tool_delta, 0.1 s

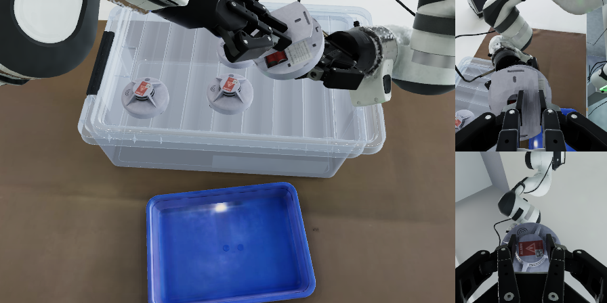R 81 458 407, -74 -45 -50, 60 -11 -79, 45. L 57 385 384, 75 65 15, 15 5 -99, 21. Camera 910, -1 87 50, 100 1 0

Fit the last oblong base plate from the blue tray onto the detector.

R500500500500500500461 L506505498504497499480
